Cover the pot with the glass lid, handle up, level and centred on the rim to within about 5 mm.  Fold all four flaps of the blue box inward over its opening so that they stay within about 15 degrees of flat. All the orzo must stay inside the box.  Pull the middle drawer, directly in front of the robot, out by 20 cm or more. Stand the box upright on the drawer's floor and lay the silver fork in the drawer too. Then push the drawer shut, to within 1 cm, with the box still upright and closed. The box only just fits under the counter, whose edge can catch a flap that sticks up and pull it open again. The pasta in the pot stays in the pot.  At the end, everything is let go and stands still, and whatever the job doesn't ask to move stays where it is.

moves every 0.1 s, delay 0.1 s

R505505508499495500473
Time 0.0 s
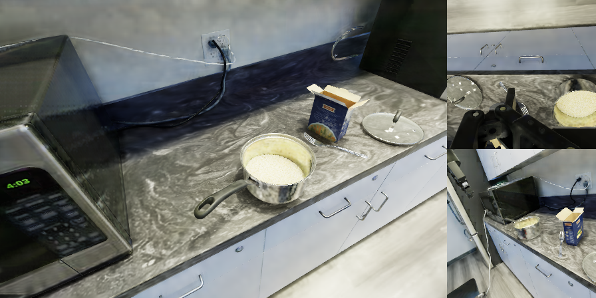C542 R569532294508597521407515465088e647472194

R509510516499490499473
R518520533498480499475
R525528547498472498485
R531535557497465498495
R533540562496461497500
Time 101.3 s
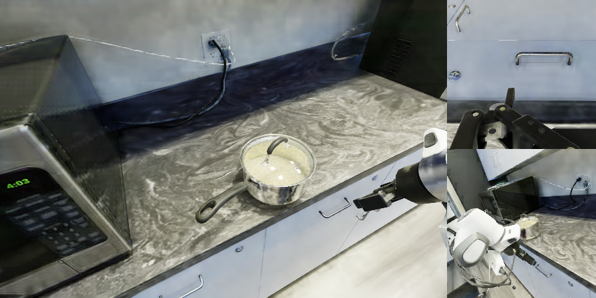C542 R578618327481589541410501457088e612473255

R502496490
R502496491
R501496492
R501496495
R500497497
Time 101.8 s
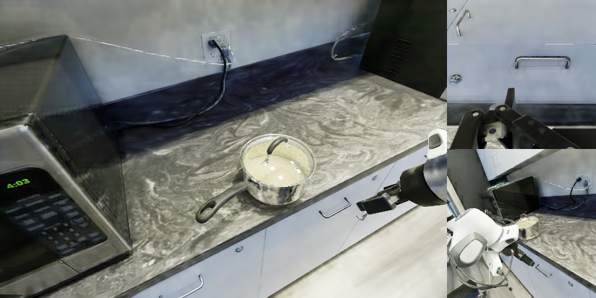C542 R579618325481590540410500457088e614472253

R500498499
hold
hold
hold
R500501501
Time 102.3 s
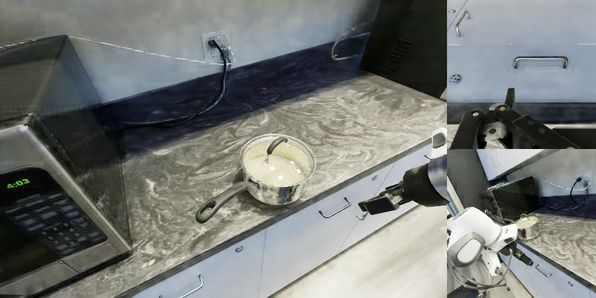C542 R579617324481590540410500457088e615471252

R500501501
hold
hold
hold
hold
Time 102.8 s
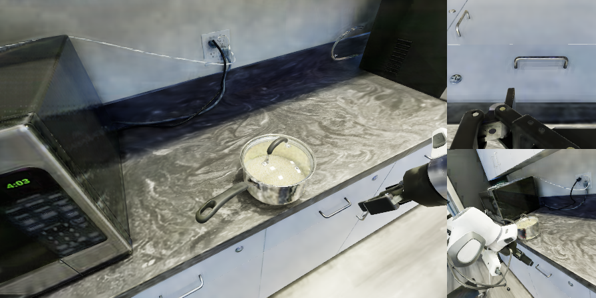C542 R579617324481590540410500457088e615471252

hold
hold
hold
hold
hold
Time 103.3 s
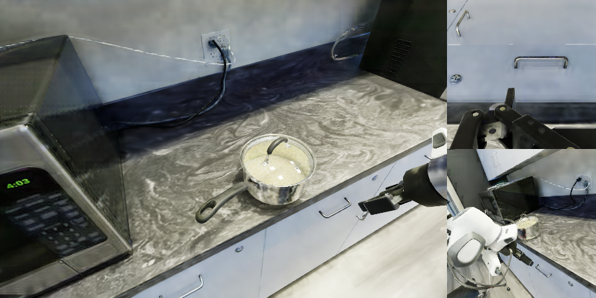C542 R579617324481590540410500457088e615471252

done
